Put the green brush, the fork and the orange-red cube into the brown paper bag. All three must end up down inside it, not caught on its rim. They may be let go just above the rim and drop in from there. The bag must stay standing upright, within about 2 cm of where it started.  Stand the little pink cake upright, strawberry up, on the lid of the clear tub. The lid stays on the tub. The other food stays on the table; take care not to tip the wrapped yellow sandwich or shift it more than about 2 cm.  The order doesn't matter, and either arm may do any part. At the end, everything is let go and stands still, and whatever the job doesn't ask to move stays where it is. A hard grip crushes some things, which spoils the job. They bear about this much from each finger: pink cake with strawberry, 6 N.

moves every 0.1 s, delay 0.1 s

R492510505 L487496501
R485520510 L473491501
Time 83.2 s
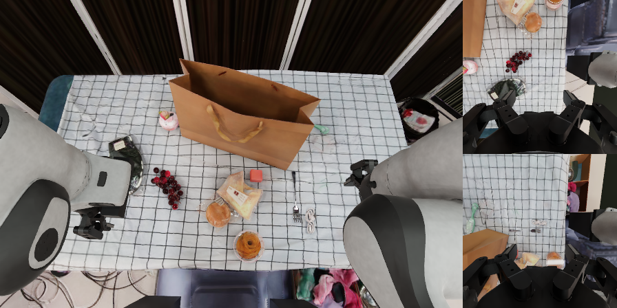C569 R566634273502600500498500400085e562549156 L442635273499600500497500400085e438550155

R479527514502493499500 L459487502
R476532515503487499500 L449485501
R481527510502489500500 L459488498
R483526508503484499500 L460488498
R485524509505480499500 L459488498
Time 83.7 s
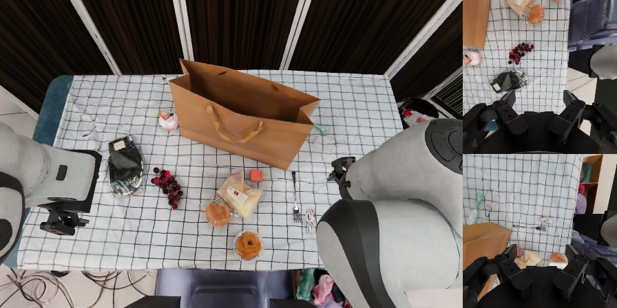C569 R560641278503600504509504400085e563547159 L428631275500600502498502400085e438550155

R489519507504484499500 L468491498498501502500
R489522506505482498500 L463491498497501501500
R488524508506479497500 L459490499497501501500
R491520506505483497500 L465493499497501501500
R490523506505481496469 L462492500497501501500
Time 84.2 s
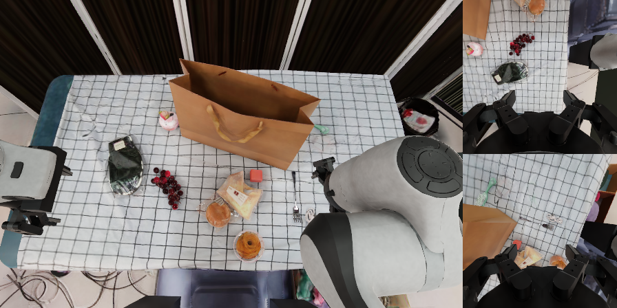C569 R555647281502599513530512406085e565547161 L417626275500600503498503400085e438550155

R489524508505478495469 L460492501496501502500
R486527510507475495470 L468495500496502502500
R484530511507473495486 L477498500496501502500
R484531511507473495500 L487501500496501501500
R484531510507472496500 L492503499496501501500
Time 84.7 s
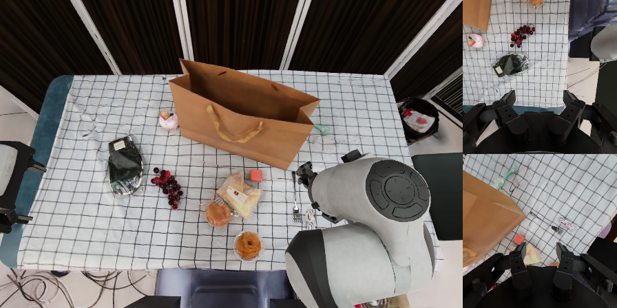C569 R549653285502597524556519419054e566545165 L408623276500600503498503400085e437549157

R484531511507473496500 L493503498496502501500
R485530511507473496500 L493502498496502501500
R485531511506473496500 L493502499497501501500
R484531511506472495500 L494501500
R484531511507472495500 L496501500
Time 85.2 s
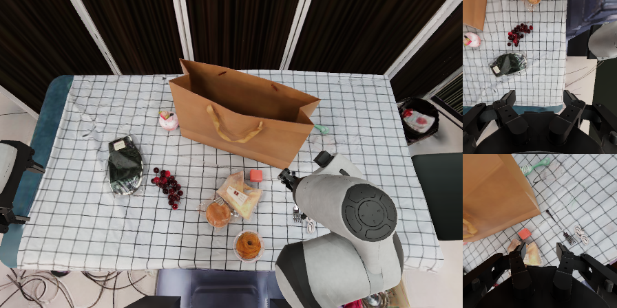C569 R543661290497594534580523444054e566543175 L407624275499600500497500400085e437548159

R484531511507473496500
R484532510507473496500
R485532510507473496500
R485533511507473495500
R486533511507473495500
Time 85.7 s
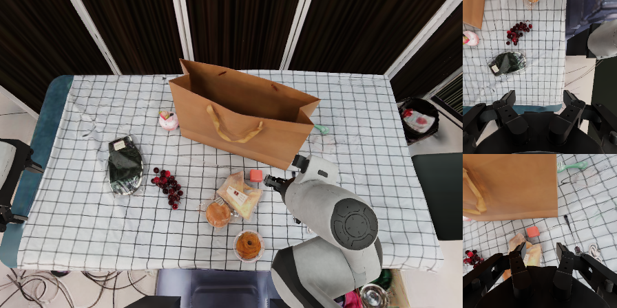C569 R536670295488590543594524476054e566542191 L406624275499600499497499400085e437548160

R486534511507473495500
R487533513507473495500
R489534517505479495500
R491534520503486496500
R491533520502491497500
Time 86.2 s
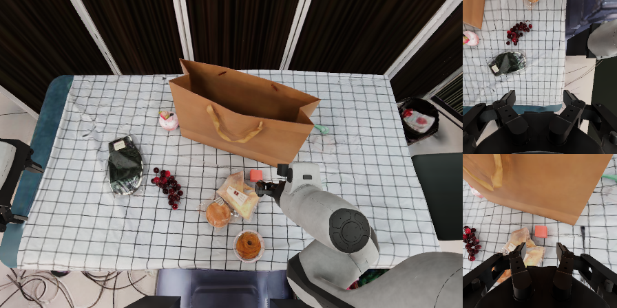C569 R532679298479586546598520507054e562544209 L406624275499600499497499400085e437548160

R492526514501495498500
R493523511500497499500
R494519509
R495516509
R494515508
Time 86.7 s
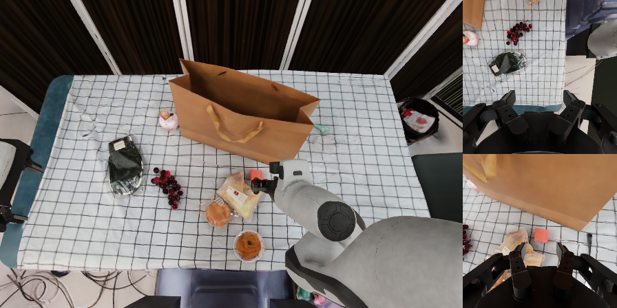C569 R530685302478586546598518512054e555548220 L406624275499600499497499400085e437548160

R494515507
R494515506
R494515506
R495514506
R496512505
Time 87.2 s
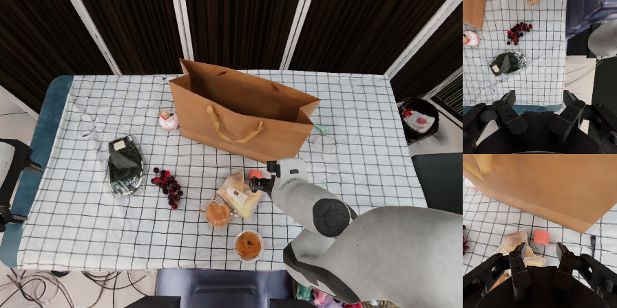C569 R529688303478586545598518513054e552550224 L406624275499600500497500400085e437548160

R497510504
R497508503
R497506502
R497506502
R498505502
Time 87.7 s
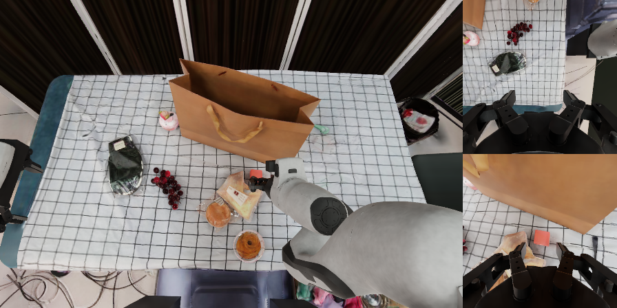C569 R528689304478586545598518513054e550551226 L406624275499600500497500400085e437548160

R498505502
R499503502
hold
hold
hold
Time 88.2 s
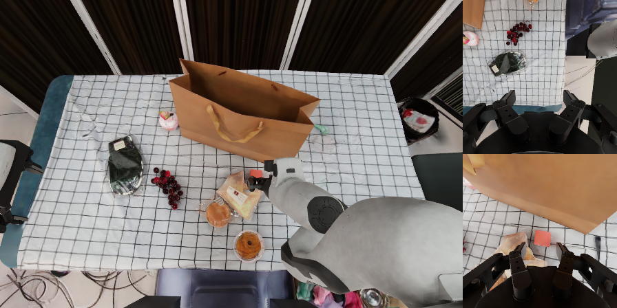C569 R528691305478586545598518512054e549552227 L407624275499600499496499400085e437548159

R501498499
R501498499
R500498499
R500498499
R500498499
R500498499
R500498498
R500498498
R500498498
R500498498
R501498498
R501499498
R501499498
R501499498
R500506502500502500500
R499514506500505500500
R497522509500505500500
R496531510500505499500
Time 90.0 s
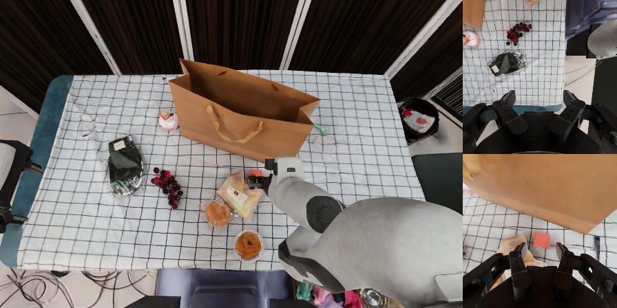C569 R528691306480586547598519507054e547554229 L407624275499600500496499400085e437548159

R496537512
R496541516
R497535517
R498529517e487525529
R498521514e494519522
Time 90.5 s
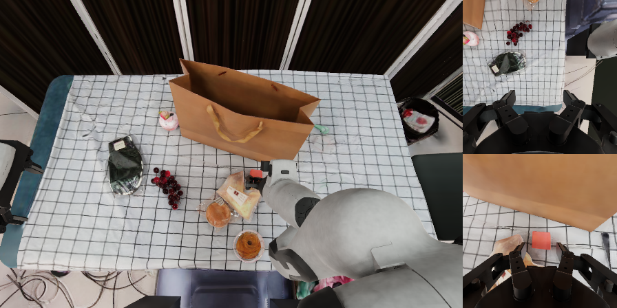C569 R526699307482586547598519504054e541558234 L407624275499600500496499400085e437548159

R499515511
R502514508
R503513507
R503513507
R503513507
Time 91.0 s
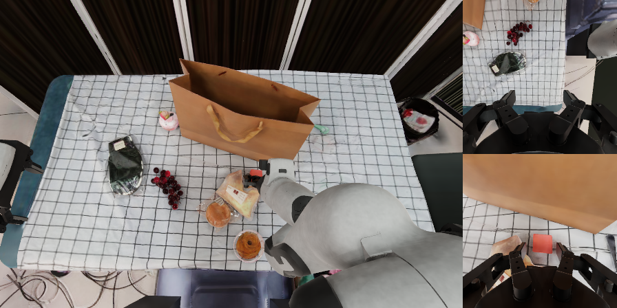C569 R526700308481586547598519504054e541560236 L407624275499600500496500400085e437548159

R503513507499499499460
R503513505499499499460
R502512502499499499460
R500507501499499499463
R500504499499499499465
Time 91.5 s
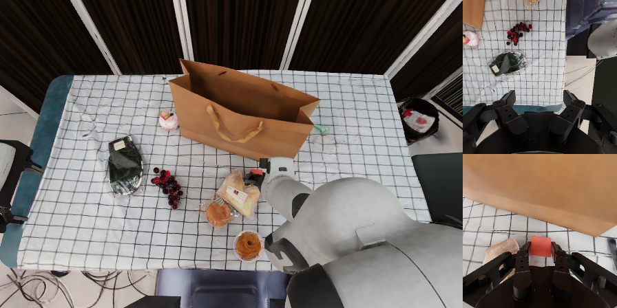C569 R526702310481586548598519504035e541562238 L407624275499600500496500400085e437548159

R500504499499499499465
R503491492499499499465
R506477485
R509458476499501500490
R512439468
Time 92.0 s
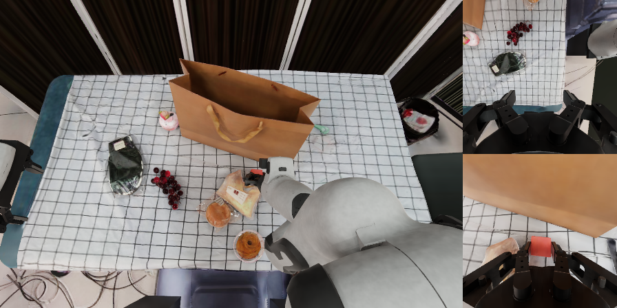C569 R527701310482586547598518505035e543559234 L407624275499600500496500400085e437548159

R510431466496509502490
R506431466494516504490
R500437466493522506490
R494445466492522511490
R491462467492517509490e522479438
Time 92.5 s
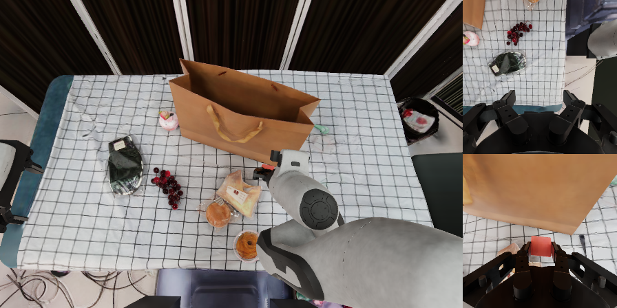C569 R532682307491587548598518487035e551547217 L407624275499600500497500400085e437548159

R495464470491519510490e507484431
R496470476493515507490e498488438
R501462481492520506490e488490427
R507453485491526505490e479493414
R510444488490532504490e470496404
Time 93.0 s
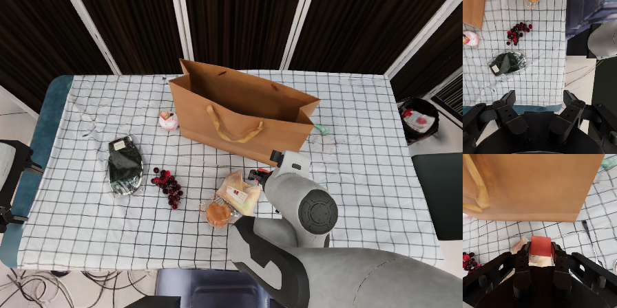C569 R527677302488589543593525475035e553544205 L407624275499600500497500400085e437548159

R513438489489537503490e460500398
R517436488489539500490e454505399
R522438488489538498490e452511407
R524443488491535496490
R522448489493531496490
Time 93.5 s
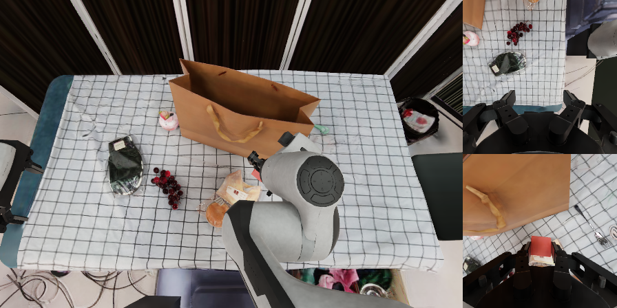C569 R526659302494594533573527438035e547543186 L407624275499600500497500400085e437548159

R518454491494530498490
R516456493493529499490
R515457495493529499490
R515457498493529498490
R514457500493529498490
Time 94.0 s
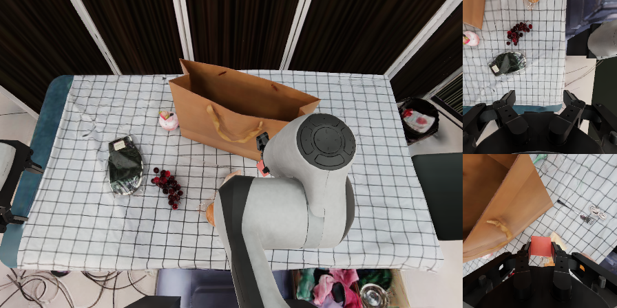C569 R527645301498597523547521414035e539546176 L407624275499600500497500400085e437548159

R514458503493529498490
R513459505493529497490
R513461509493529497490
R511464513492529497490e501497521
R509470518492529498490e510494532
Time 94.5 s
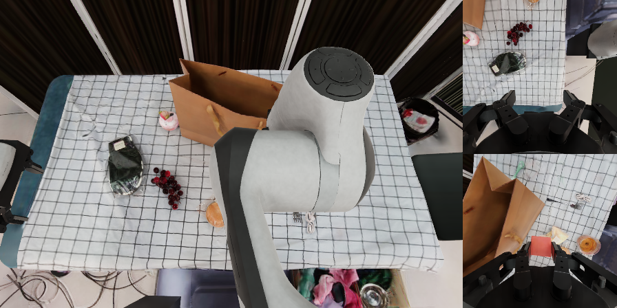C569 R528631306501599514515514402035e537546180 L407624275499600500497500400085e437548159

R507475523491528500490
R505482529490528501490
R505487532490528502490
R503491535491525502490
R502494537492522502490
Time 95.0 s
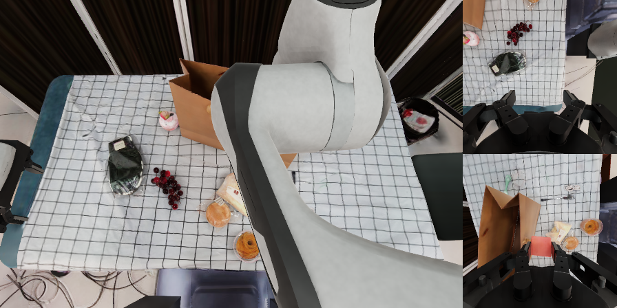C569 R527624317500600506483505402035e545545195 L407624275499600500497500400085e437548159

R501498539493515500490
R499501541495509499490
R499502529496506500490
R498505527496504500490
R499507523497503498490
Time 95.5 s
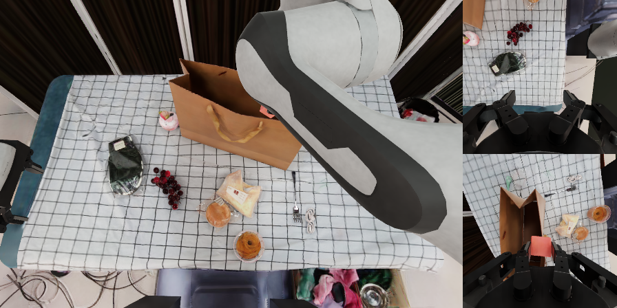C569 R527623331496600502472500404035e564546215 L407624275499600500497500400085e437548159

R497507521498503495490
R497506515498503494490
R499505512498503494490
R502504511499503493490
R504503510499503492490
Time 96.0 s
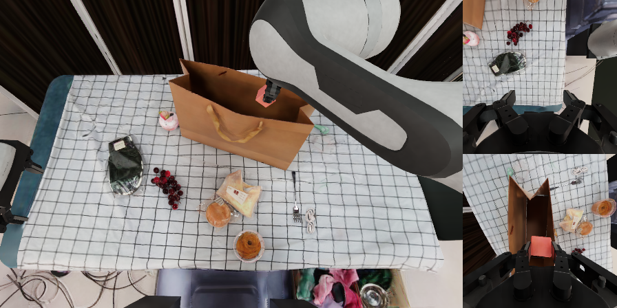C569 R525625339493600500472498404035e573551227 L407624275499600500497500400085e437548159

R504503509499503492490
R503503508499502492490
R503503508500502493490
R504502508500503493490
R504502506500503492490
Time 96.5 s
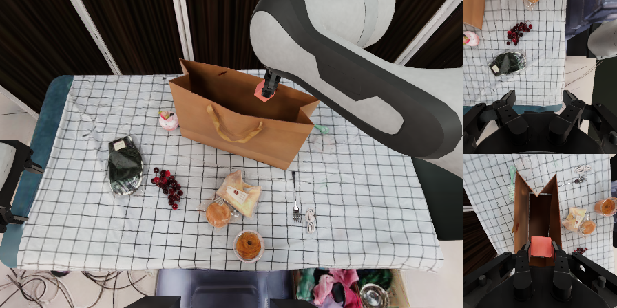C569 R525625343493600500473498404035e575554231 L407624275499600500497500400085e437548159

R505501503500503492490
R504501500500503492490
R505500499500503492490
R506500498500503491490
R506500498500503491490
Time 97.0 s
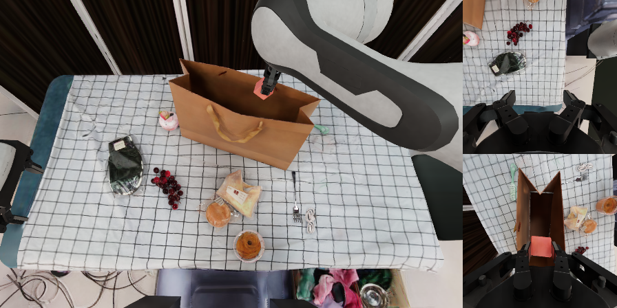C569 R525626344494600499472497404035e575555233 L407624275499600500497500400085e437548159

R503500498500502493490
R502499498501501495490
R503499499
R504498499
R504498499
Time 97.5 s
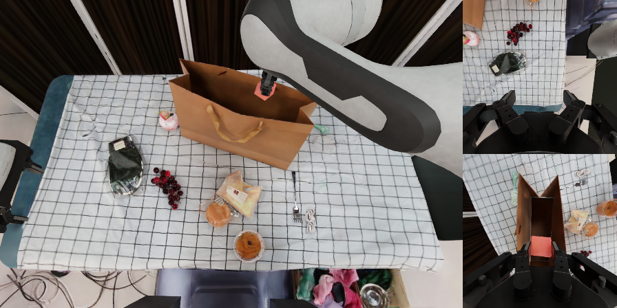C569 R525626344499600499470499405035e574556234 L407624275499600500497500400085e437548159

R503498498
R502498498
R502498498
R501499498
R501499498
R501500498
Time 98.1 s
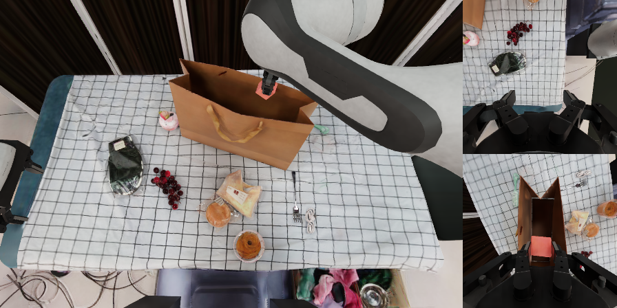C569 R526625344500600500470500405035e573555234 L407624275499600500497500400085e437548159

R501501498
R501502498
R501503498
R501503498
R500502499
hold
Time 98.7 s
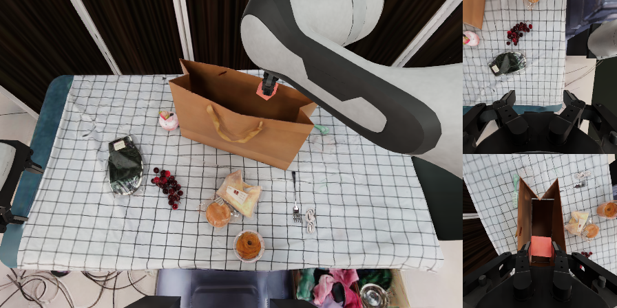C569 R526626343501600500470500405035e573555233 L407624275499600500497500400085e437548159

hold
hold
hold
hold
hold
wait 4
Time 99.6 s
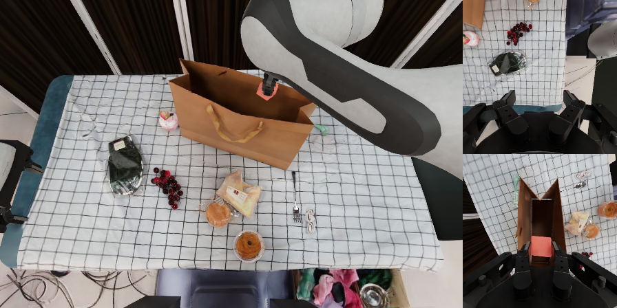C569 R526626343501600500470500405035e573555233 L407624275499600500497500400085e437548159

R500499499499500501520
R500499499499500501520
R499499499499500501520
R499499499499500501513
R511497503
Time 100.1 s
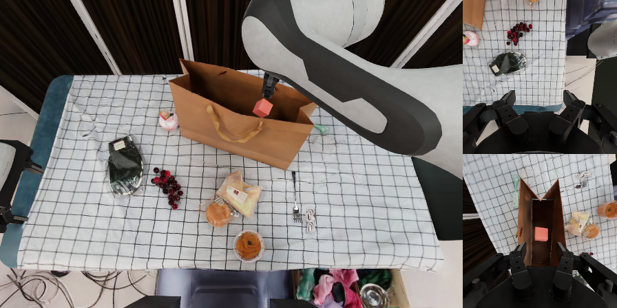C569 R526626344501600500470500405054e574555233 L407624275499600500497500400085e437548159

R524496508
R537494512
R544492515500500502500
R545490516500501504500
R543490516500501506500
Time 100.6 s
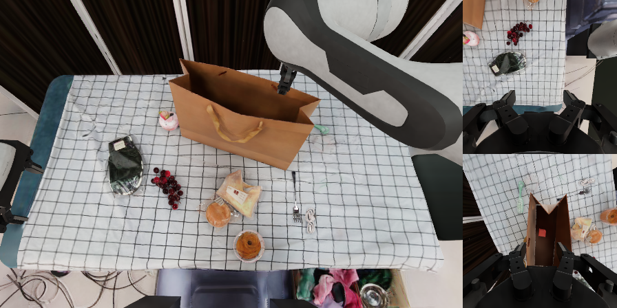C569 R539625347500600501470501405054e577555232 L407624275499600500497500400085e437548159

R542491517500501508500
R541492518501501509500
R540495519501501509500
R539498521501501509500
R537504522501500510500
